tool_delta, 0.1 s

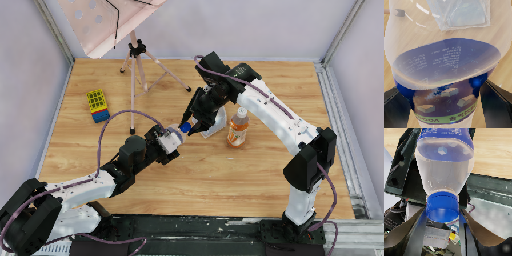R -20 715 421, -52 85 5, 79 51 -34, 29. L -82 835 442, 64 29 71, 58 41 -70, 66. Camera 960, -1 86 50, 100 1 0

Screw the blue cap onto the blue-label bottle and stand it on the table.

R505494503502501556471 L493496497504499501459
